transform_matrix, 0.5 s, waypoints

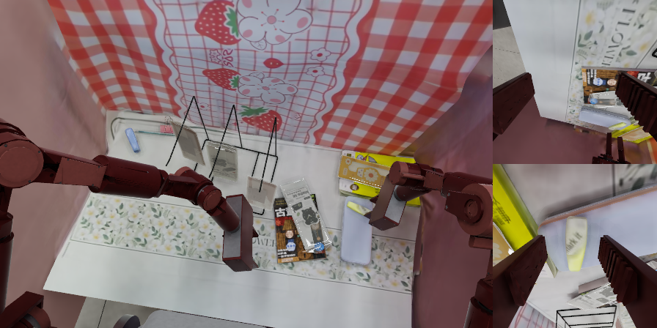R 479 -365 74, 6 16 -98, -95 32 0, 45. L 288 -32 158, -11 -33 -94, 98 12 -16, 77. Camera 85 -44 1146, 41 6 -91, 14 -99 0
right matrix: -0.311 -0.949 0.059 0.479 -0.934 0.316 0.165 -0.365 -0.175 -0.004 -0.985 0.074; gripper: 0.045
left matrix: -0.166 0.980 -0.110 0.288 0.937 0.122 -0.328 -0.032 -0.308 -0.157 -0.938 0.158; gripper: 0.077

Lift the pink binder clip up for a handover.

right matrix: -0.310 -0.949 0.054 0.479 -0.935 0.315 0.161 -0.367 -0.170 0.000 -0.986 0.088
left matrix: -0.166 0.980 -0.115 0.289 0.937 0.120 -0.327 -0.032 -0.306 -0.162 -0.938 0.157; gripper: 0.076
